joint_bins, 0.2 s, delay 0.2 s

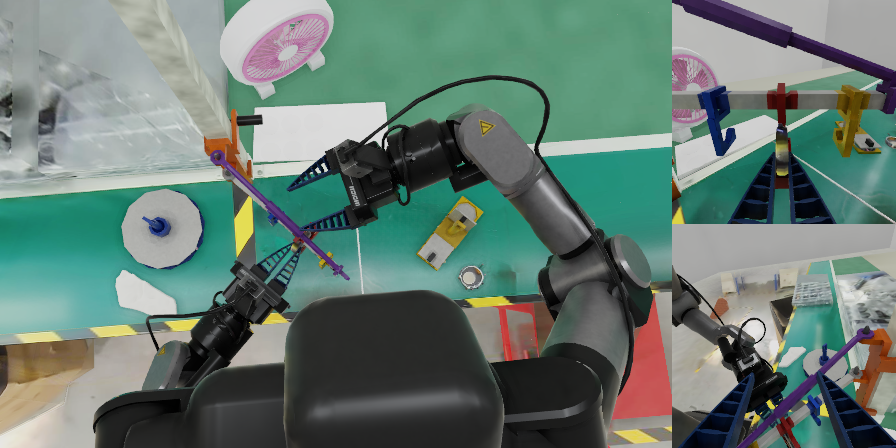R joints -39 -42 26 -99 63 -72 30, 301 40 316, -26 92 -28, 96 23 -13, 61. L joints 27 23 -21 -99 -37 -40 50, 261 70 127, 72 -69 -2, -69 -72 2, 11. Camera 129 3 1147, 17 -1 -99, -8 -100 0

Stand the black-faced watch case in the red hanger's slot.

128 128 128 128 128 128 128 155 127 127 128 130 128 128 128 0
